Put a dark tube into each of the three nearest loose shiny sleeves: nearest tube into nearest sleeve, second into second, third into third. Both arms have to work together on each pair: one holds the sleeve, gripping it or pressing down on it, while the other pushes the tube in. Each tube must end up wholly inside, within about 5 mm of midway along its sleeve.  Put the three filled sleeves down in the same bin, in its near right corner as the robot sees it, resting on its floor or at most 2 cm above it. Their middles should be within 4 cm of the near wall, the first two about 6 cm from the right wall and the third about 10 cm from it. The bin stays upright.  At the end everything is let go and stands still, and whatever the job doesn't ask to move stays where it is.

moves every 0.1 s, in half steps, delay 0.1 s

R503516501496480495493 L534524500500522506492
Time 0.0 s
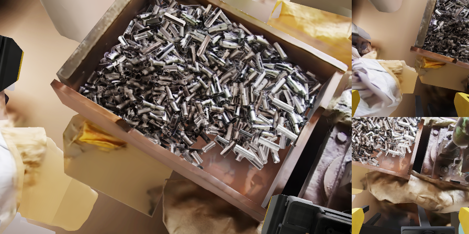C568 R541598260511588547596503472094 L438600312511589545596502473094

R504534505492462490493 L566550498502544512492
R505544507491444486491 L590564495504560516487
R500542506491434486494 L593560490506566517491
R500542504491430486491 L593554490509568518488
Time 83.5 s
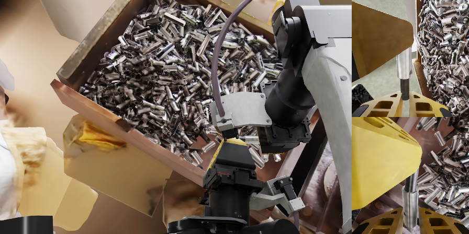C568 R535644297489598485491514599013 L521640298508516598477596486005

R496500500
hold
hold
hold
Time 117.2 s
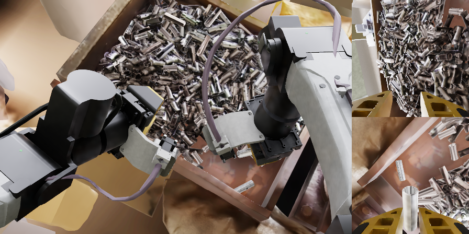C568 R533654295491598482467515593014 L493642312555565552458576450026

R494562485499452487490 L533488571455496532500
R496568484498464490490 L530486574455494532500
R496572484498472490490 L529490577455492532500
R495578482496482491490 L530492578455492534494
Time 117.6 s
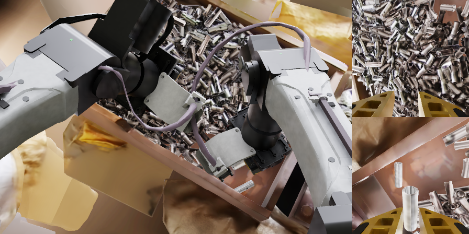C568 R532663293497598483450514586014 L498639322536589528444544430023

R495584481495486491490 L528496579456492536494
R494578479493490492490 L519504561474492523500
R495574476491492493490 L509512541494494507500
R496562478491492493490 L495508515
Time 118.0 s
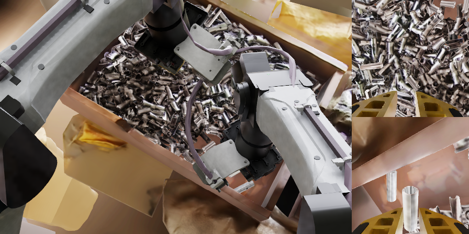C568 R531672293498599485447512584014 L503638332519598508440518422017

R497554480491492493490 L491504505
R496542484491492493490 L491506504
R497534486491494493490 L491506504
R498530488493494492490 L491508504
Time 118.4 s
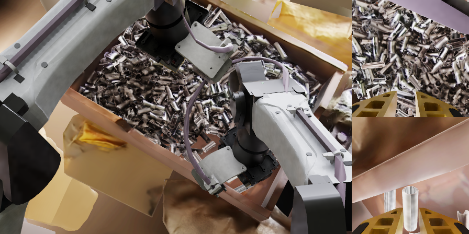C568 R531676291498599484447513584014 L503638333519598508440518422017

R498528490495494493490 L494506502
R498526490495494493490 L498506501
R499526487493494494490 L500506500
R500522489493494494490 L500506500
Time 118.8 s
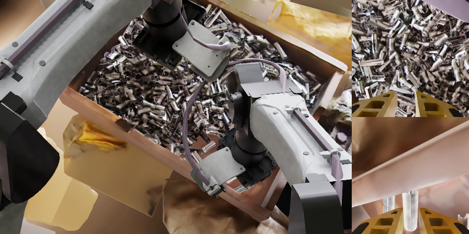C568 R530677291499599483446514583014 L502638333518598508441517421017

R502514493496496495490 L500506500
R501506497
hold
hold
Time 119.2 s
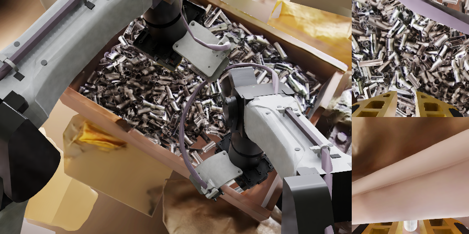C568 R530680290502598481445516582014 L502638333518598507441517421017

hold
R500504500496500506490
R497508499492500512490
R498506501494500511490
R497504503495502510490
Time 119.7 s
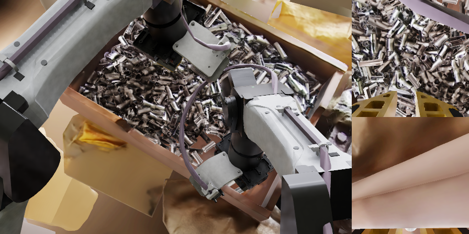C568 R530680290501598480443517581014 L502638333518598507441517421017

R497504503495504510490
R497502503497504508490
R497504503497504508490
R497504503497504508490
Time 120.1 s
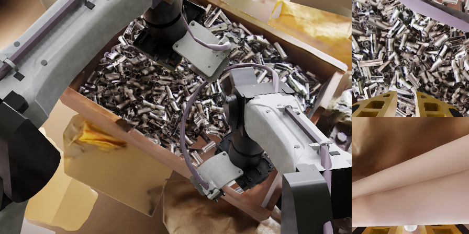C568 R530680290501598480443517580014 L502638333518598507441517421017

R497504503497504508490
R497504503497504508490
R497504503497504508514
R497504503497504508500
R497504503497504508500
R494506507499504509491
R494506507499504509491
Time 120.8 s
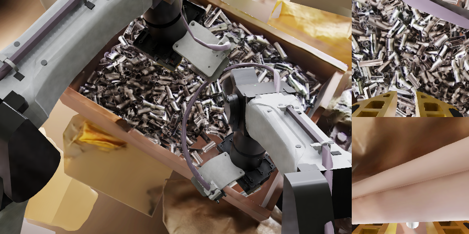C568 R531680289501598479442518580024 L502638333518598507441517421017

R495504504498504507495
R497504503498504505500
R497504503498504505500
R499504503498504505500
R499504503498504505500
R499504503498504505500
R498490516504504505500
R496478529508504505500
R499444530506504504500
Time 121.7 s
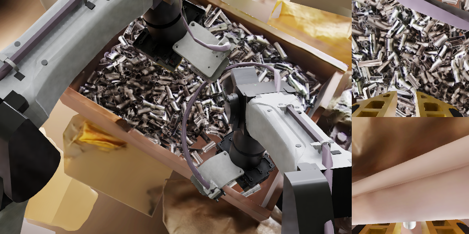C568 R530680290499598479442517580017 L502639333518598507441516421017

R501410530502504506500
R509396518506508504500
R517392511512512504500
R535392480522524500500
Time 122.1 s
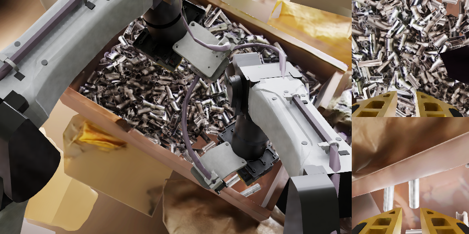C568 R530671290499597474443521579017 L502639333518598507441516421017

R546392463532532499500
R560404428535542497500
R566420410535548495500
R569430401532552494500 L546512480501500497500
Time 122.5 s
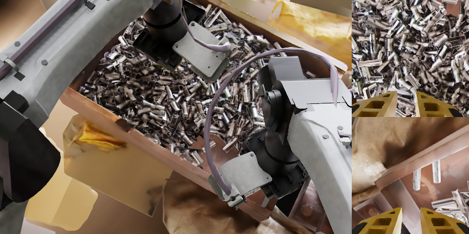C568 R538657281496599487455510589017 L502639333518598507441516421017

R572432402531552492500 L590524461
R549452438523538493500 L623536440501500497500
R528474472513522495500 L641540427501500497500
R511492489503512497500 L634542436502496495500
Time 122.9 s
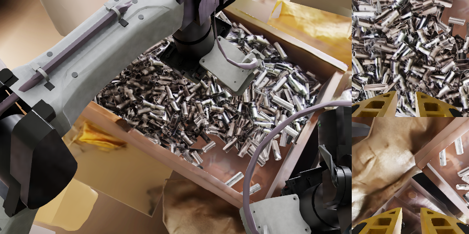C568 R547648268497600503474496597017 L515644328519598508440518422017

R509496490501510497500 L626544448504492494500
R510494492501510497500 L605546466505492496500
R510494492501508497500 L589548475503492497500
R509494495503506497500 L560544490502494499500
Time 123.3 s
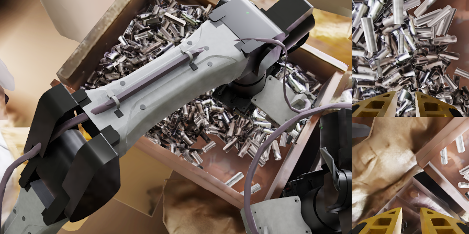C568 R547648267498600503477496597017 L534656319519598508440518422017

R504494494 L539538500
R503494497 L525514503
L519492499505498496500
L515484494
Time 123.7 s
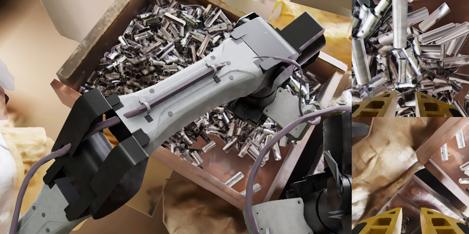C568 R548647267499600505479495598017 L538664319517598508442517420017

L515486494
L515484494
L515484494
L515484494
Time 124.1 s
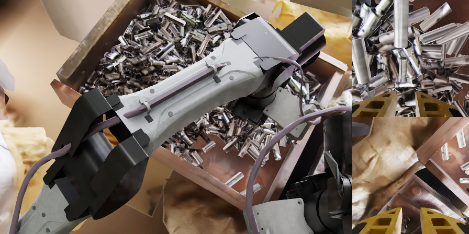C568 R548647267499600504479496598017 L538664319517598509443517420017

L511488496
L506494498
hold
hold
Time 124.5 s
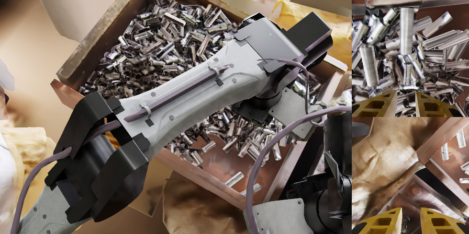C568 R548647267499600504479496598017 L540662318519598510442519421017

hold
hold
L499512503499502503500
L498520505
L498526505501502504500
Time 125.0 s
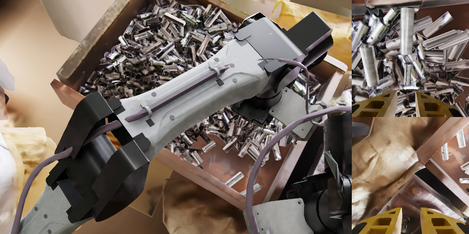C568 R548647267499600504479496598017 L540663318518598510442519420017

L498524505
L497524503
L496530500498502505500
L495536498496502506500
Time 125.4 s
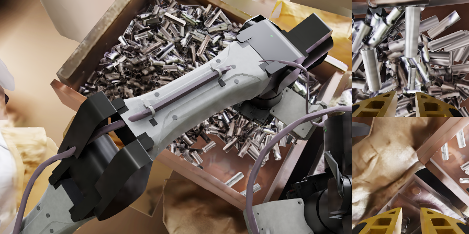C568 R548647267499600504479496598017 L541664320519598511443520421017

L496536500496504506500
L498522501
L500510500
L498510501
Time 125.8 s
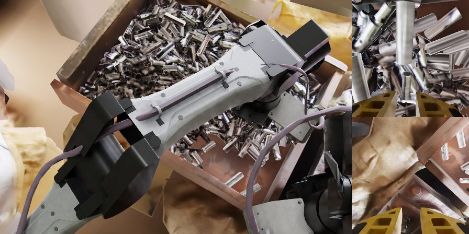C568 R548647267499600504479496598017 L541668319517598510442518420017

L498510501
L498510501
L497510499
L497510499
L497510499
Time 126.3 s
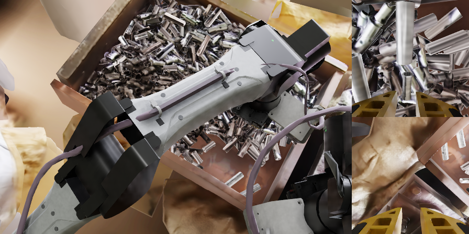C568 R548647267499600504479496598017 L541668320517598510441518421017

L497510499
L497510499
L497510499
L497510499
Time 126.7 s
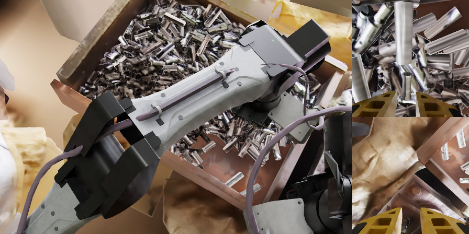C568 R548647267499600504479496598017 L541668320517598510441518422017

L497510499498498501483
L497510499498498501483
L497508497498498501495
L497510497498498501495
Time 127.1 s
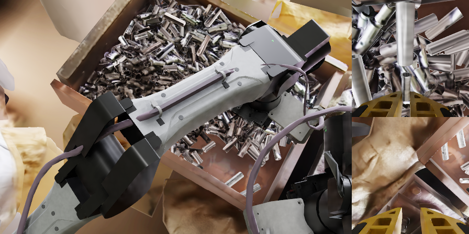C568 R548647267499600504479496598017 L541668320517598510441518422006

L496510495498498501495
L493510494
L491510493
L491510493
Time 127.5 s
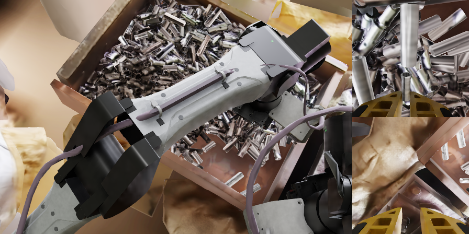C568 R548647267499600504479496598017 L542668320518598511441520422006

L491510493
L493510492
L491510493
L491510493
L491510493
L491510493
L491510493
L493510492
L499488496500498500495
L505468502502498495495
L474448499504496499495
L445426495505496502495
L397406505521490498495
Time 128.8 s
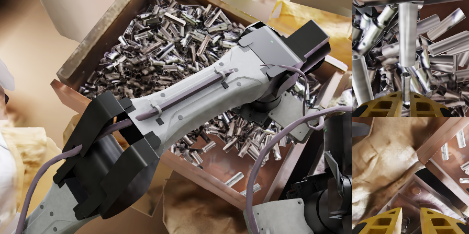C568 R548647267499600504479496598017 L540668319517598510441518422006

L366382530538486492495
R505506536503522501500 L349364541553480486495
R511512573505542502500 L353356541560480483495
R518518602508560503500 L370372513565480486495
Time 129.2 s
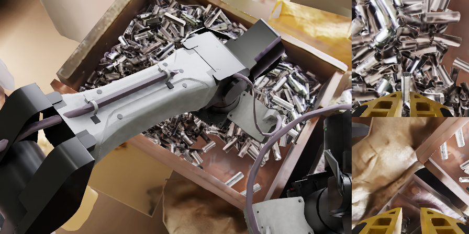C568 R548647269499600505482495598017 L520660320518595525447531421006

R519522611508568503500 L383392491567478490495
R520520608508574503500 L395408467569474491495
R521520610508576503500 L406414455571470490495
R521522610508576503500 L418414442574468487495
